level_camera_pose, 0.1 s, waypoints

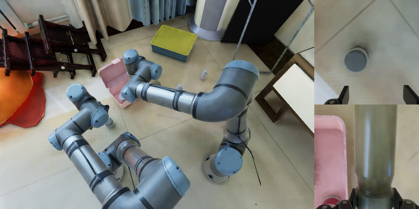R -112 948 572, 7 99 -9, 61 -11 -78, 53. L -338 916 390, -3 100 3, -29 2 -96, 79. Camera 1075, -1 88 47, 100 1 0
R472737393507599491561489422053 L415729347497600503471502404079

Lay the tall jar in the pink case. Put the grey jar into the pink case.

R453732404506600492562490422013 L411728337500600500462500407079
